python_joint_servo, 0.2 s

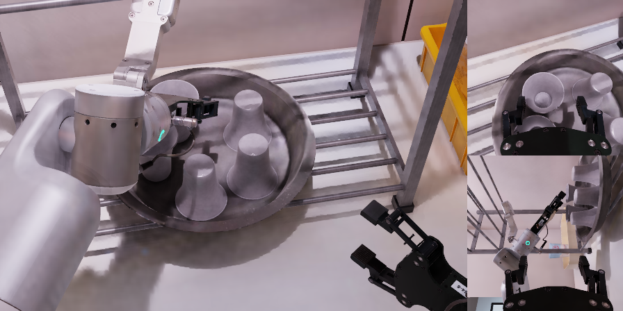R joints -8 39 -13 -120 126 8 -9, 467 -126 184, 82 57 0, 0 0 -100, 69. L joints -69 11 58 -53 -69 47 18, 718 36 147, 72 -28 -63, -36 -93 1, 68. Camera 116 76 782, 62 -12 -78, -18 -98 0
right.servo_j([-0.141, 0.680, -0.227, -2.092, 2.201, 0.133, -0.152])
right.gripper.move(0.069)
left.servo_j([-1.211, 0.194, 1.013, -0.926, -1.199, 0.813, 0.312])
left.gripper.move(0.068)

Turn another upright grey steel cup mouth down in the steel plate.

left.servo_j([-1.219, 0.198, 1.010, -0.922, -1.202, 0.829, 0.316])
left.gripper.move(0.069)
